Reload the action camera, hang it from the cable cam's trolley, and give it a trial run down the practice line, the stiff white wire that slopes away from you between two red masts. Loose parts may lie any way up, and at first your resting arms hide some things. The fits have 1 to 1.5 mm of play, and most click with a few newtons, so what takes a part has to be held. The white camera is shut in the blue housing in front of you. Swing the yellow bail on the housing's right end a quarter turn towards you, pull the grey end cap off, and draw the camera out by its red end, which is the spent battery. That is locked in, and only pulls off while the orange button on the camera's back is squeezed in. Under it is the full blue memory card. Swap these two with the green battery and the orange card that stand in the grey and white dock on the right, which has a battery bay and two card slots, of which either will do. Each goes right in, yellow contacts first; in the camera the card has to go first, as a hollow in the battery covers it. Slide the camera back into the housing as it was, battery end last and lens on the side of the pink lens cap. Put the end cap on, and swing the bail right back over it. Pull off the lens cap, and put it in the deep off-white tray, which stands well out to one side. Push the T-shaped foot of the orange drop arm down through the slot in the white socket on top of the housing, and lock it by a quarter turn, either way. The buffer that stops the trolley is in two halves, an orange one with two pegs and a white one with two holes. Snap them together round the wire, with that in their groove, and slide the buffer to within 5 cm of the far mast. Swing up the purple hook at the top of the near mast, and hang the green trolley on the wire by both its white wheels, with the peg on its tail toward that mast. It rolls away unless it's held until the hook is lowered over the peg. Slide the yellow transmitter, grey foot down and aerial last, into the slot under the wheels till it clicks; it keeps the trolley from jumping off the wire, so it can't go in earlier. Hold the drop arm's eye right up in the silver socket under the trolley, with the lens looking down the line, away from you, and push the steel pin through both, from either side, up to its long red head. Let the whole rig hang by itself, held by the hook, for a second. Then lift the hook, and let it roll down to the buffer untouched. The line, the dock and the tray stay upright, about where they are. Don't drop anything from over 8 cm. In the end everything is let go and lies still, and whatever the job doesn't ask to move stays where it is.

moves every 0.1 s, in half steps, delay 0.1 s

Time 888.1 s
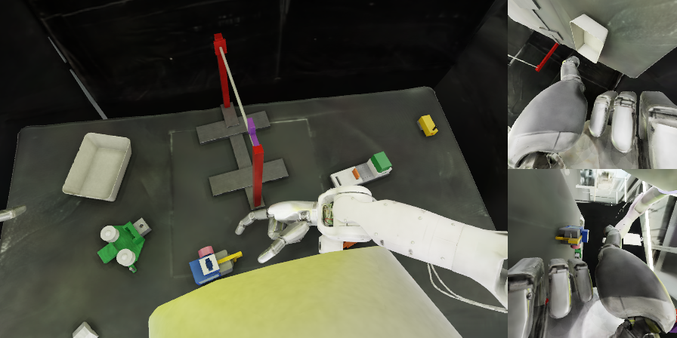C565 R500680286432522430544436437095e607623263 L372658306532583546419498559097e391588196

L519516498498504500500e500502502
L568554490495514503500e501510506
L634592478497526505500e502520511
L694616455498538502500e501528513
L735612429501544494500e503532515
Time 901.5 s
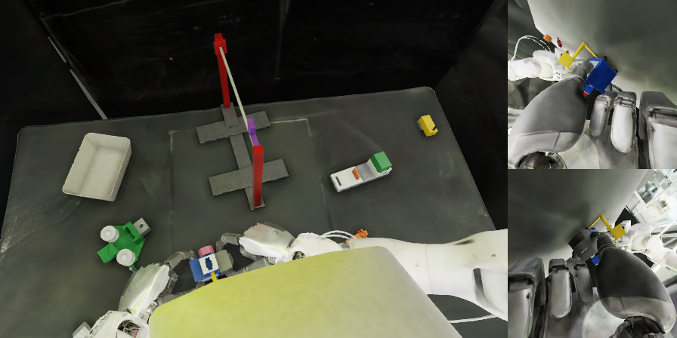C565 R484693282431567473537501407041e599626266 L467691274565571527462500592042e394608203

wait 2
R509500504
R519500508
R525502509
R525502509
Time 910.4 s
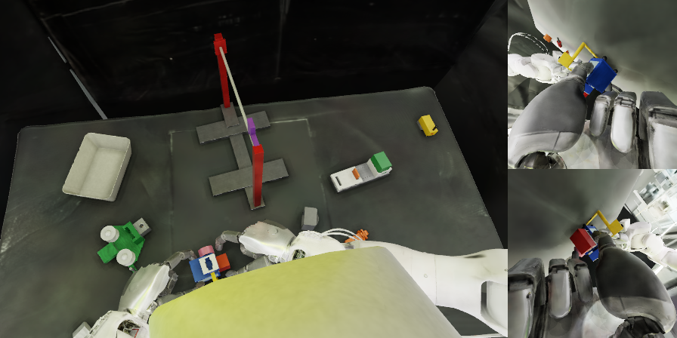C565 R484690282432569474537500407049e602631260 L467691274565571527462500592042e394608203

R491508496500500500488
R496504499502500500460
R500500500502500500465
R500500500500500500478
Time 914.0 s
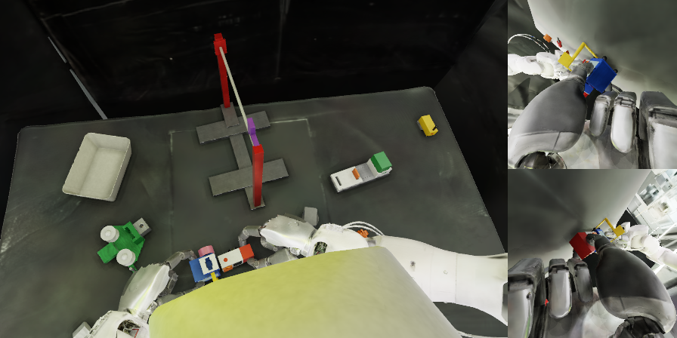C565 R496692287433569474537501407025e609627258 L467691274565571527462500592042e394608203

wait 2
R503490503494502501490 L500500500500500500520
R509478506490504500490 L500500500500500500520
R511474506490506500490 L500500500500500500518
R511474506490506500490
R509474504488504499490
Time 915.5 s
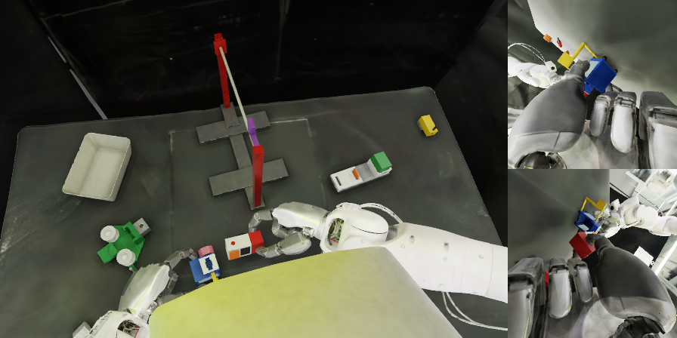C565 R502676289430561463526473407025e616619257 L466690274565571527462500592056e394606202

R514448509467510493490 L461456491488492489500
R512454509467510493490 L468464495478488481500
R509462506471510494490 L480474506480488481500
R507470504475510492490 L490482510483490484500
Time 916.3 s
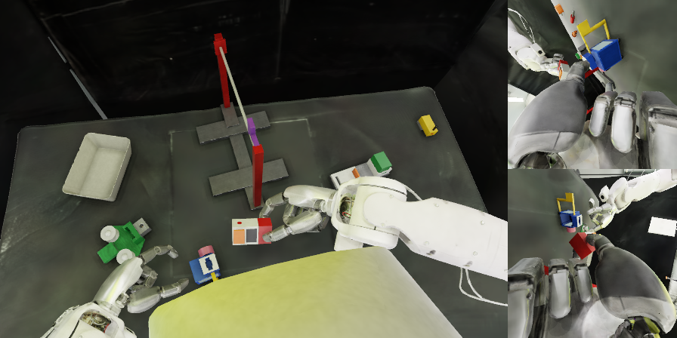C565 R506660291428549450507434425025e619611259 L459680275578560520454533582056e391596197

R498484502481512492490e498474520 L499490514485492486500
R494480499474518490490e494446536 L500490520478488479500
R492478500475522491490 L499490522477486476500
R490482500476524489490 L499490522477486476500
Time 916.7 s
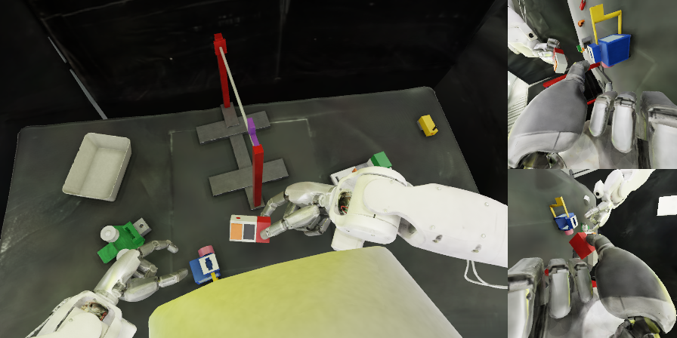C565 R505656290425544451495422438025e618604264 L459678278584551518453551573056e391596197

R486488499475526491490e479430540 L499490522474486478500
R482490500479528491490 L501490523474486478500
R478496497481528494490 L502490521477486476500
R474502496480530496490 L500492520477488476500
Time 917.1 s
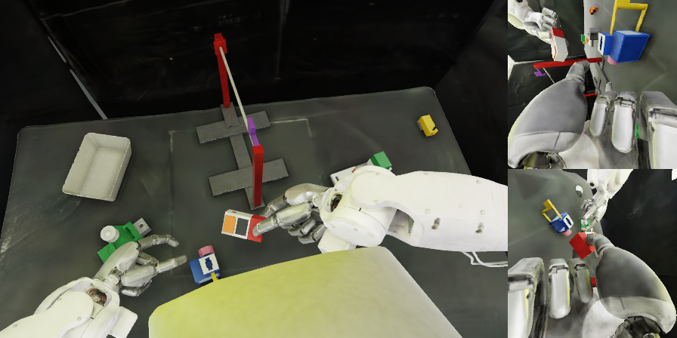C565 R501654290419541459479413455025e614593271 L459676283590540519457571556056e391597199

R473506500480528498490 L498492520476488478496
R473506502482524500490 L498492518480488481500
R479506502487518501490e477488520 L499494514485492486500
R479506502487516503490e475482519 L497494512487492487500
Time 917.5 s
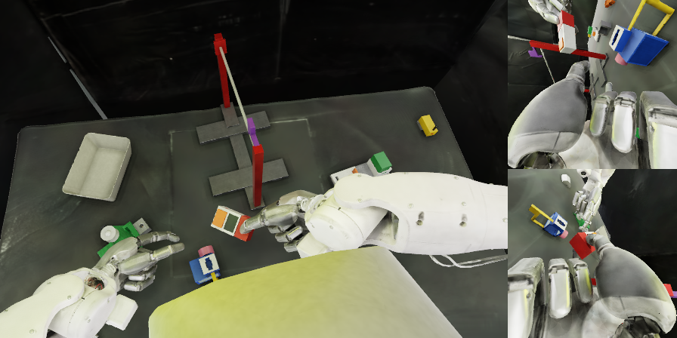C565 R496654290412537470471408473025e609594275 L459674286593529521465585540055e392598200

R476506507487518503490 L497492514485492484500
R474510505485518503490 L497494514483492484500
R476510507485516505490 L497494512485492486500
R476508509485516505490e474496517 L497494512485492486500
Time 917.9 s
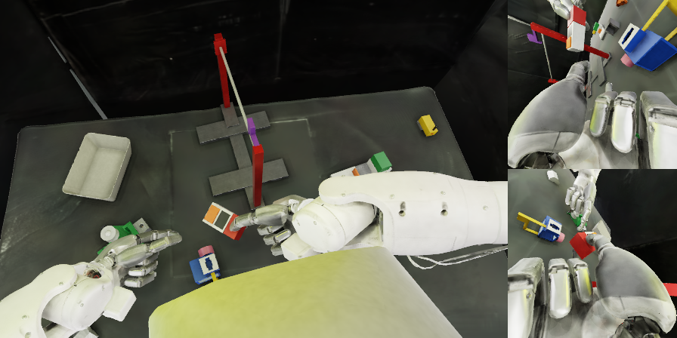C565 R491656291408532478470405487025e605594278 L458673289595521524473592527055e392599202

R475508511483516504490e471490518 L497492512485492484500
R481504510489510502490 L498494508490494490500
R484506507489508504490 L496496507490494492500
R479508510485510505490 L495494511486492489500
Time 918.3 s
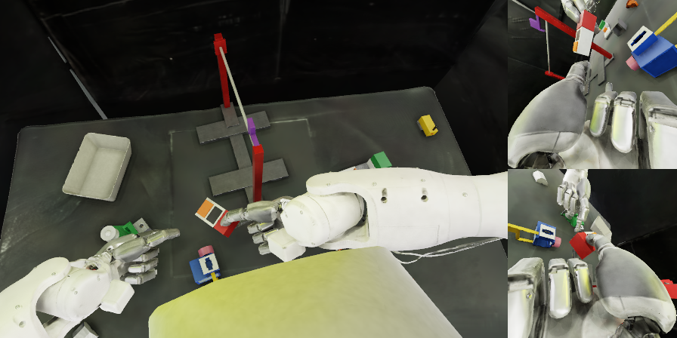C565 R486657293405527485472404500025e600594281 L458672291595515527480597517055e392600202

R477508513483512504490e475502513 L497492512487492487500
R481506510487508503490e477492513 L498494508490494490500
R481504512487508501490 L498494508490494490500
R479508514484510500490 L495494511487494487500
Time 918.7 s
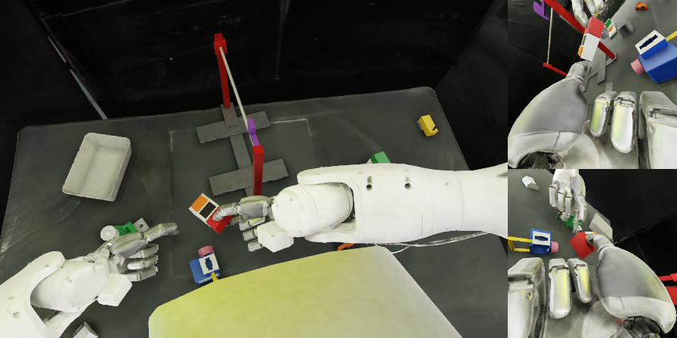C565 R482658296403523489476404512025e596596282 L457670293595509531488599507055e392601203

R477508511483510502490 L495494511487494487500
R482508508485508503490 L498494510490494490500
R491504504492504500490e484486509 L499490512485490486500
Re488476510 L499488516480488481500
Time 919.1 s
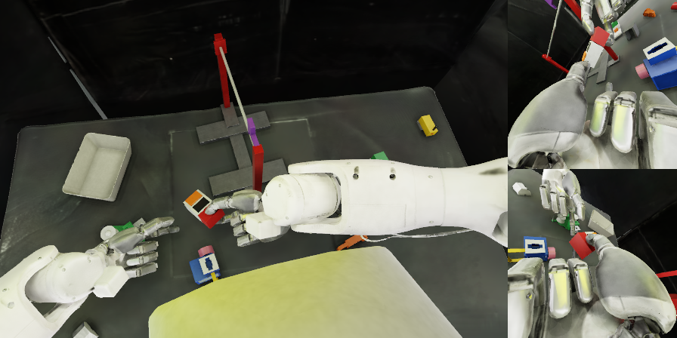C565 R478660298402521493478406524025e593598283 L456669295593503536498600497055e393601204

L497492512485492486500
L499494512488494489500e499494516
L503492515488494489500e500492518
L502490517488494489500
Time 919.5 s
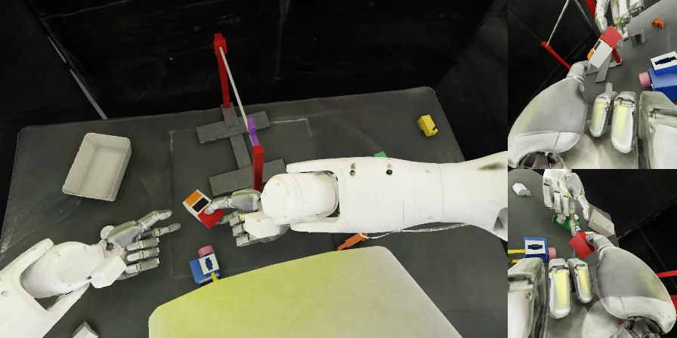C565 R478660298403521493478406525025e591595284 L456667297591498541509599485055e393602206

Re493486505 L504494511488494489500
Re493482505 L503496507493496494500
L503496505
L507496508498498498500
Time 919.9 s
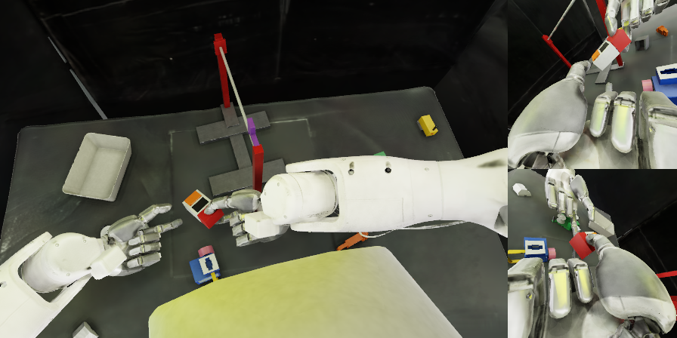C565 R478660298402521493478406525025e591593285 L457666299589496545515597479055e393602208

L508498508
L507498506497500497500e499492514
L505498505e499488514
L504494509500498498500
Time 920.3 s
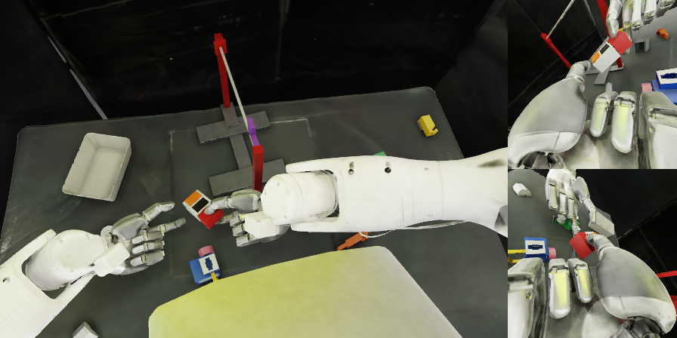C565 R478660298403521493478406525025e591593285 L459666300589495545517596477055e393602210

Re495486503 L505496507
Re493486503 L505498505498498500500
L505498505
L505498505498500498500
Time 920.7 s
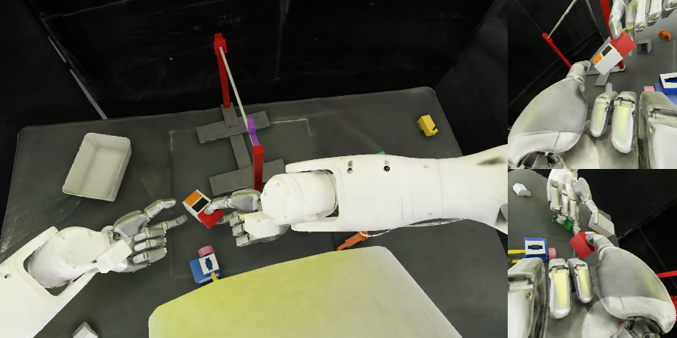C565 R478660298402521493478406525025e590592285 L460665302588495546518596477055e393601211

L505498505
L505498505498498498500e499490512
L503498505e499488512
L503494507
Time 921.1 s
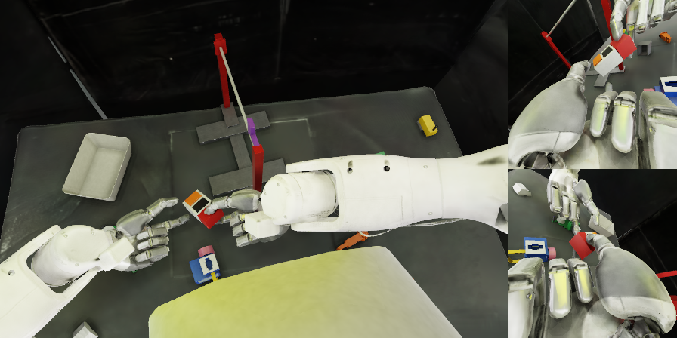C565 R478660298403521493478406525025e590591285 L461665302588494547520595476055e393601213

L505498505498500500500
L503500503
hold
hold
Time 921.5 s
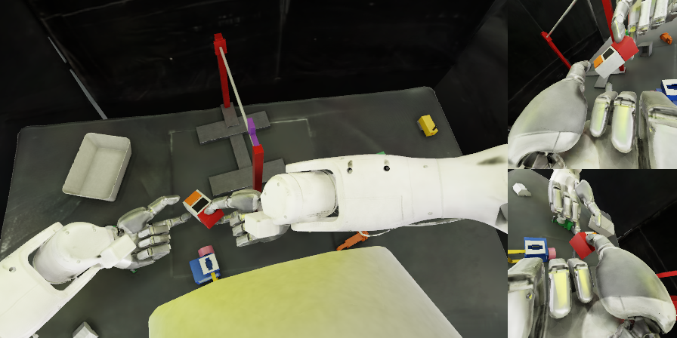C565 R478660298403521493478406525025e590591285 L461665303588494547520595475055e393600214

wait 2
L505500503
L511500506
L513500507500500498500
L507500504
L507500504
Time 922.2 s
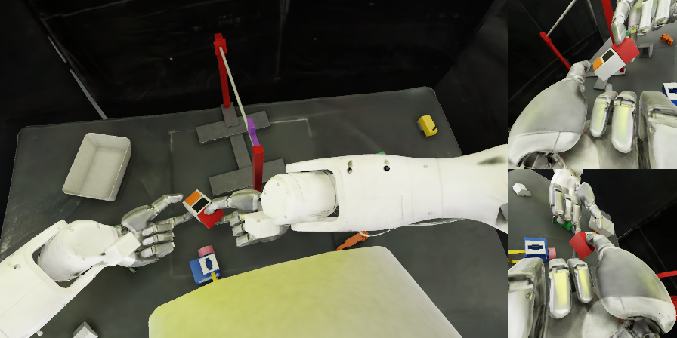C565 R478660298403521493478406525025e590591285 L463665304588493547520595475055e394601215

L507500506
L509500506e500490516
L507500504500500498500e500488516
L505496505
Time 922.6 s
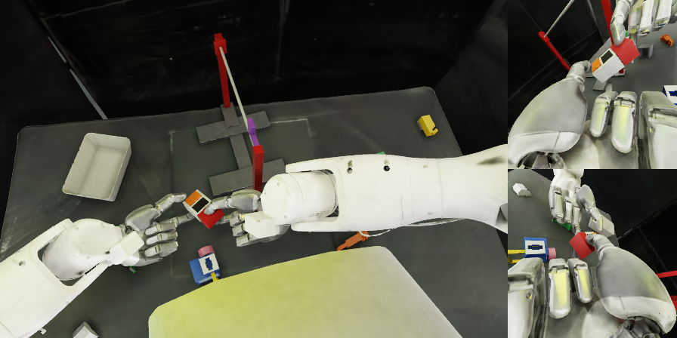C565 R478660298403521493478406525025e590591285 L465665305588493547521594475055e394601217

L505500503
L505500503
L505500505
L507500506
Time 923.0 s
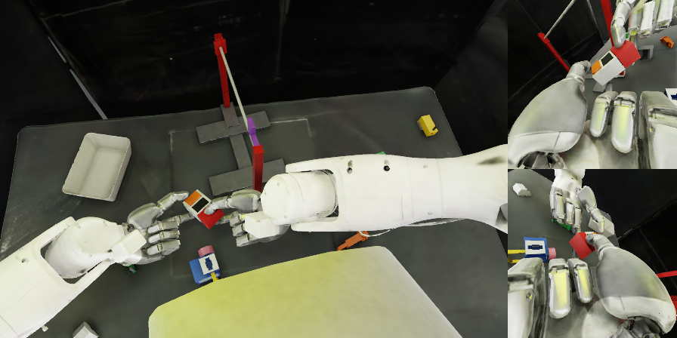C565 R478660298403521493478406525025e590591285 L466665305588493547521594475055e394600218

L507498504
L505498503e501488513
L505500503e501488515
L505496505500500500482
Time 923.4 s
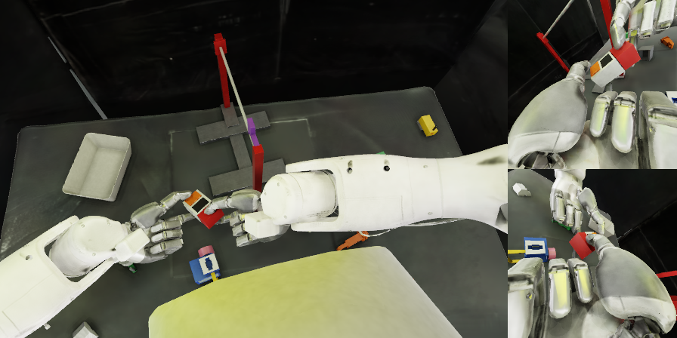C565 R478660298403521493478406525025e590591285 L467665306588493547522594475055e395600220

L505498505500500500482
L505500503500500500494
L503500503500500500466
L502500502500500500465
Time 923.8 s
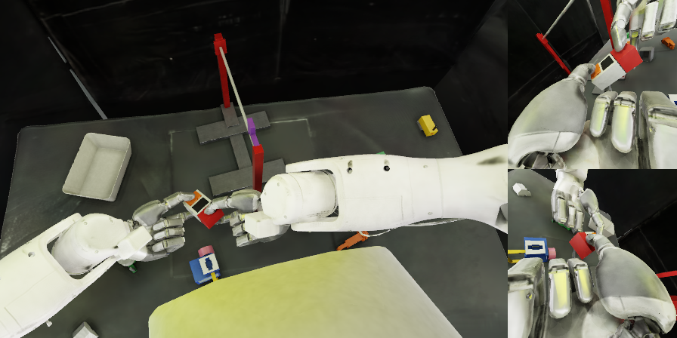C565 R478660298403521493478406525025e590591285 L468665307588493547522594475030e395599221

L500500500500500500478
L500500498500500500478
L500500500500500500478
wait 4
R500500500500500500515
R500500500500500500515
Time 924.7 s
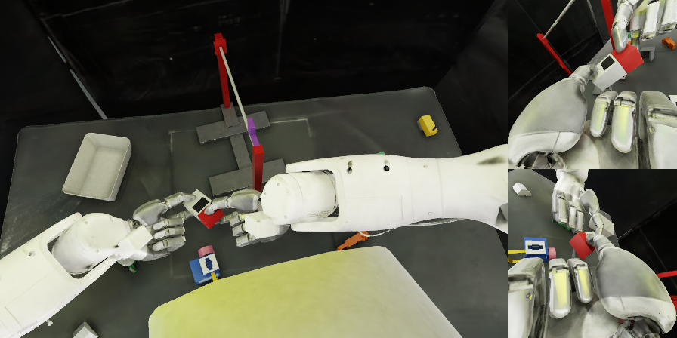C565 R478660298403521493478406525025e590591285 L468665307588493547522594475026e395599221

R500500500500500500514
hold
hold
hold
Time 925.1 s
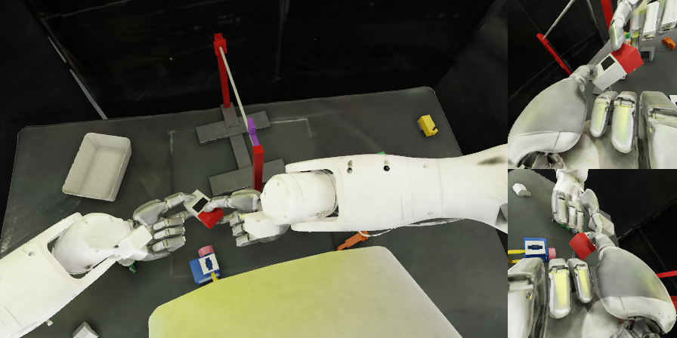C565 R478660298403521493478406525035e590591285 L468665307588493547522594475026e395599221

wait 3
R512498501
R524496501
R528494502
R526494502
R524494493502500498500
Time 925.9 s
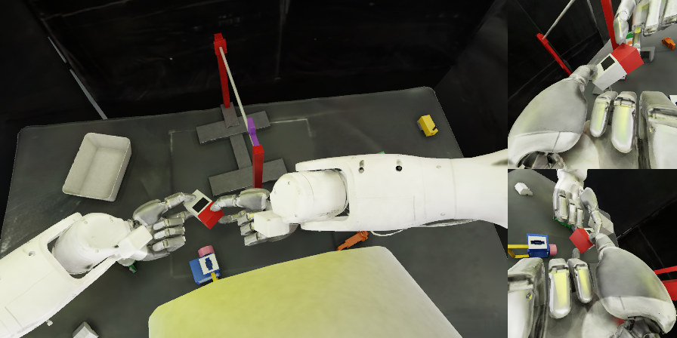C565 R482659299402521493478406525035e594590284 L468665307588493547522594475026e395599221

R522496484505500495500
R520496482507500495500 Le500488508
R520494482507498495500 Le500486510
R522496482507500495500 L500496502
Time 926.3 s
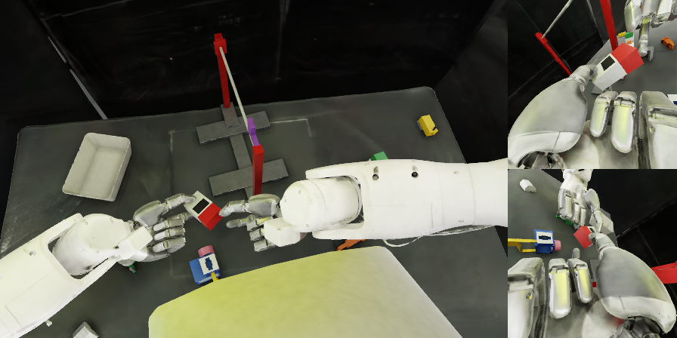C565 R487658295403524493475405521035e598588282 L468665307588493547522594474026e395598222

R514498491
R515492497505498495508e505480497 L496500499506504499490
R519486498510498494508e507470495 L496498501511506496490
R523484497512498492505 L496496501513506495490
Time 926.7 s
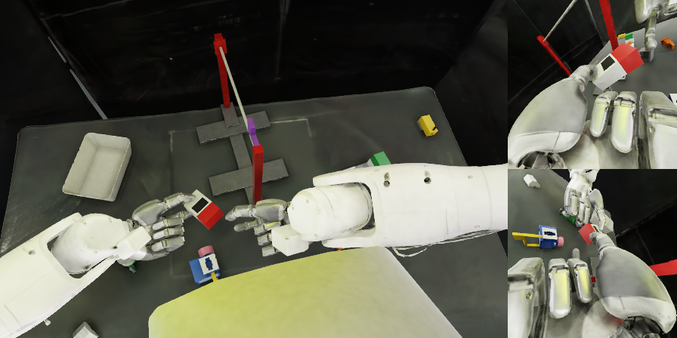C565 R490656293404527494472405516040e601585281 L468664307589490545522595477026e395598222

R523486497510498492500 L496496499513506497490
R515484507507504497505 L497496505511508498490e504490519
R506482518504510501505 L497496514509512498490e508490528
R504480519504512501500 L496492518509512498490
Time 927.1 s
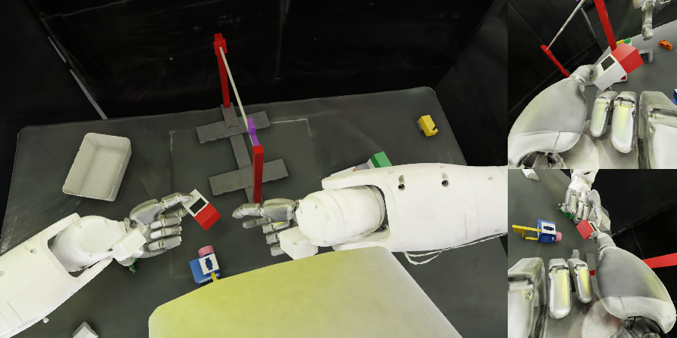C565 R494653294405531497469405511045e603581279 L467664308591485539523596484026e396598224

R504480519504512501500 L497496514506512499490
R505486515504510501500e500484500 L497496512506510499490
R492490510504510501500e486484507 L506492511505512497490
R479490510504510501500 L512488513505518497490
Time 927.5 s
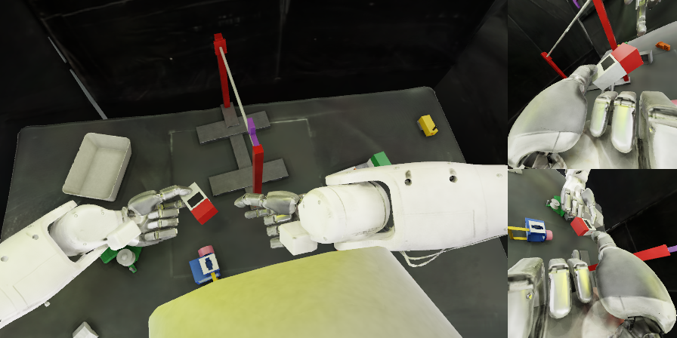C565 R494650298405530506471405511046e604580279 L467663311594482530523596487026e398598229

R477492509502512500500 L513486513505518497490e517484543
R485496505502508500500 L510490508503512497490e515478536
R494500501e484480507 L511486506503508497490
Re485470505 L514486503503508497490
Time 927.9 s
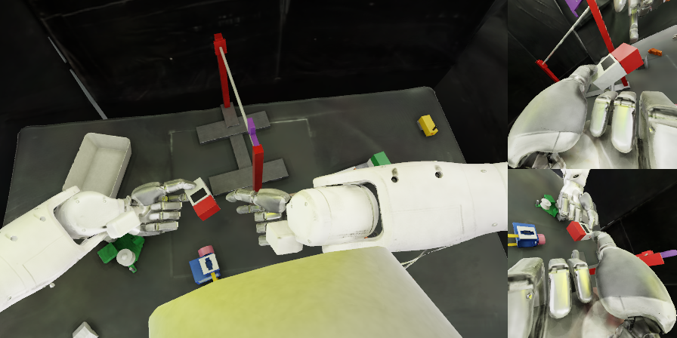C565 R491648299405529513472405511046e601581281 L469661313596479520524596487026e401597235

L514486503503510497490
L514488503502508498490e511480525
L512488503502506498490e513476525
Re487472503 L509488504504506499490
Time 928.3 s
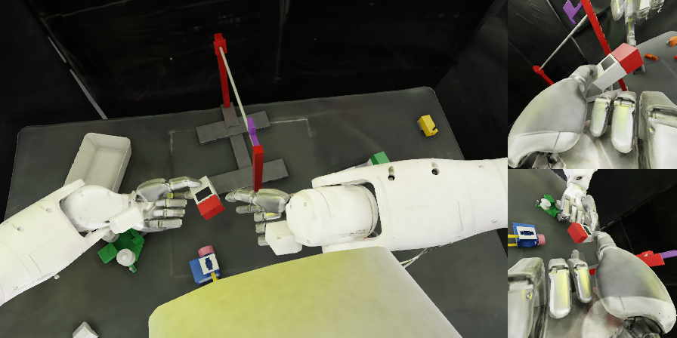C565 R491648299405529513472405511046e599578281 L472659313596476514526596487026e402596238

Re483466502 L508490502502506498490
L504494501
L504494501502502498490e510478519
L506492501e512474521
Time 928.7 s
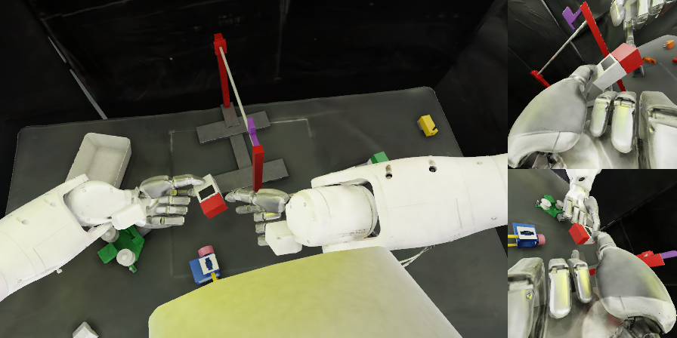C565 R490648299405529513472405510046e597574282 L474657313596475510526596487026e404594241

Re485472501 L505490503502502500490
Re483470502 L504494501
L502494500500502500490
L502494500502502498490e511478517
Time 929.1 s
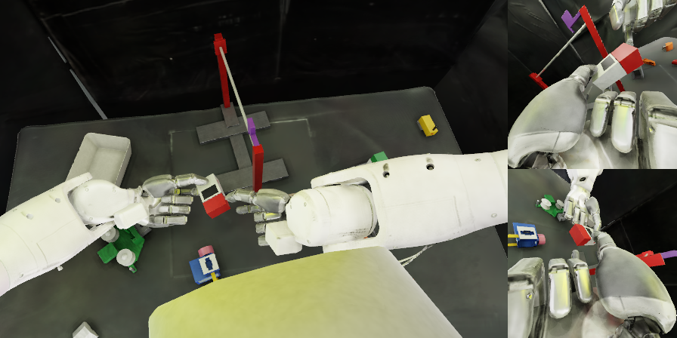C565 R490648299405529513472405511046e596572282 L476656313596474508527596487026e405591243

L502494500e514474519
L502492502502502500490
Re487478501 L502494502
Re485476501 L502494502
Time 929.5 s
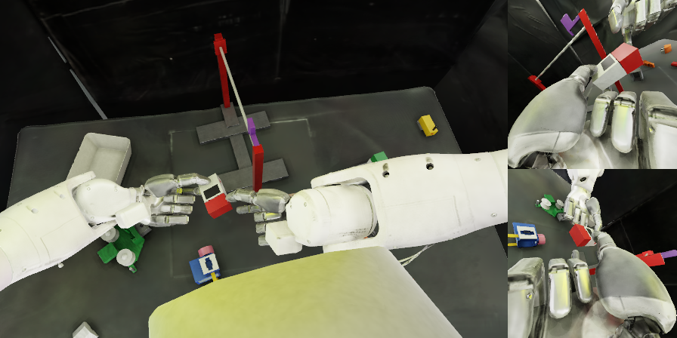C565 R491648299405529513472405511046e596571282 L477655313596473507528595488026e407589246

L500494502500502500490
L500494502e513476517
L502494500e516474520
L502492502504502501490
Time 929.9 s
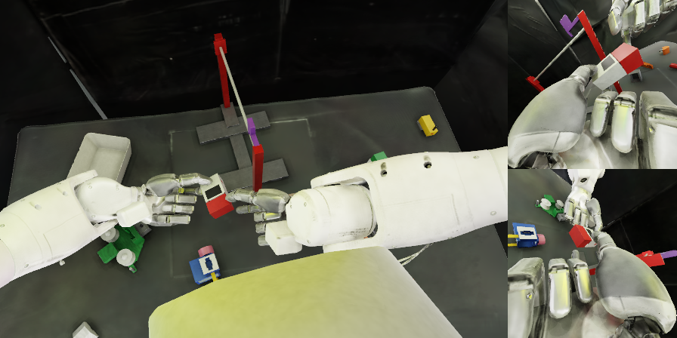C565 R491648299405529513472405511046e594569282 L478655313596473505528595487026e408587247

L498494502
L496496501
Re492488500 L495498503e505488505
Re494490501 L495498503e505488505
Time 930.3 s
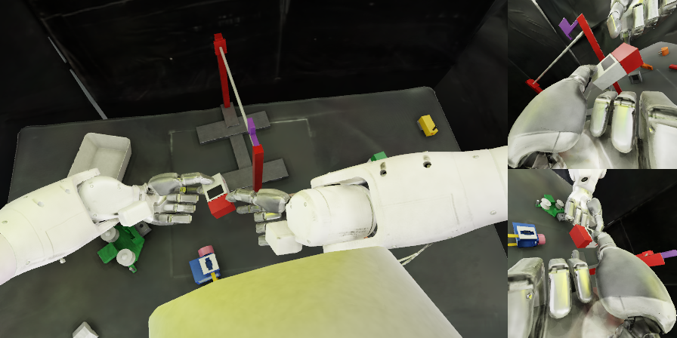C565 R491648299405529513472405511046e594568282 L479654312596472504528595488026e409586249

L495496503
L493498503
L496500501
hold
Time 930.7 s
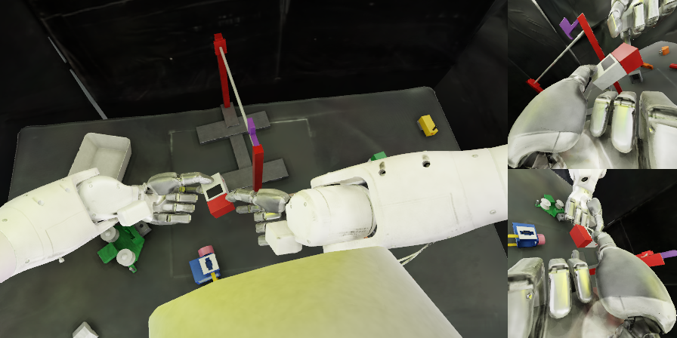C565 R491648299405529513472405511046e593567282 L478654313596473504527595488026e409585249

hold
hold
hold
R492504500502500500500
R484508500506498499500
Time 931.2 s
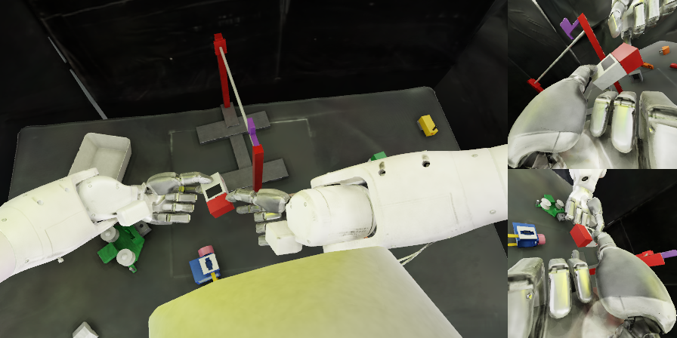C565 R490648300405529513472405510046e593567282 L478654313596473504527595488026e410585249

R480510500506498499500
R482512500506498499500
R479510502
R479508504
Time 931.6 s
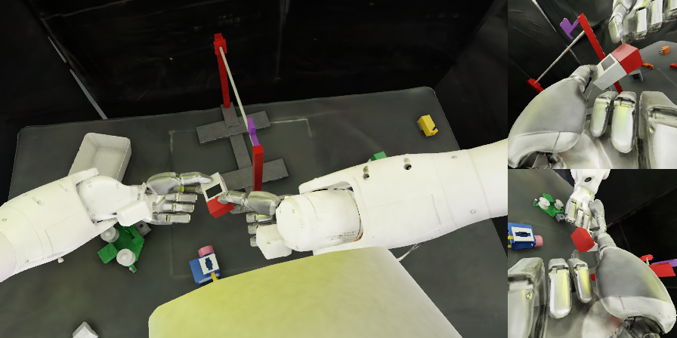C565 R486650300405529513472404506046e589569284 L478654313596473504527595488026e410585249

R487504501
R494504501500500500489
R492504500500500500489e483492502
R494502499500500500460e485490501
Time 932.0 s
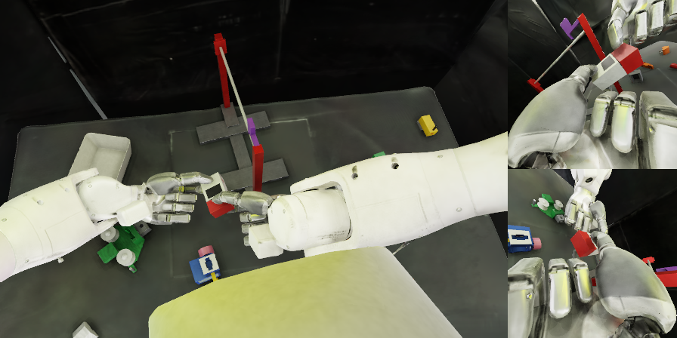C565 R484651300405529513472404506040e586570285 L478654313596473504527595488026e410585249

R498498502500500500465
R500500502500500500477
R500500500500500500477
R500500500502500500477
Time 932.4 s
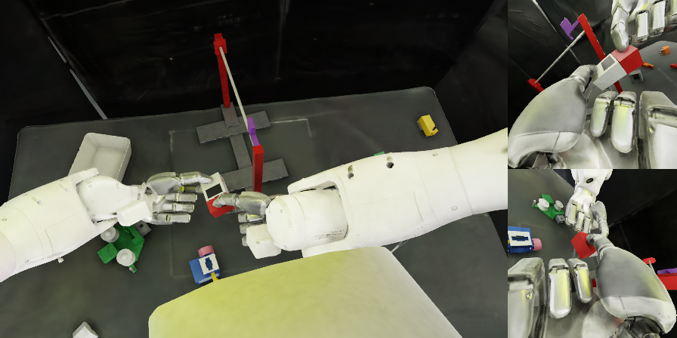C565 R483651300405529513472404506026e584569285 L478654313596473504527595488026e410585249

hold
hold
R504498493
R507496487
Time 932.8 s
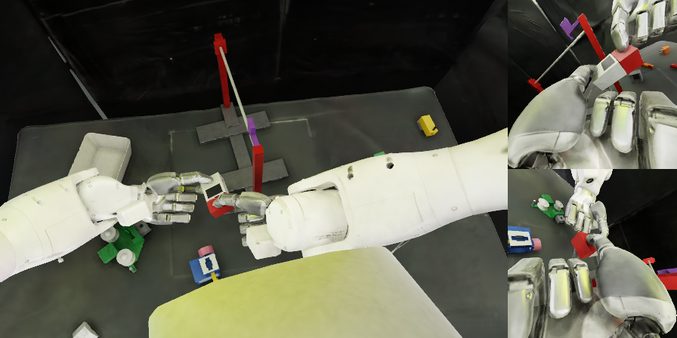C565 R483651300405529513472404506026e585569285 L478654313596473504528595488026e410585249

R505496485
R505498485 L497502503
R505498489
R505498489
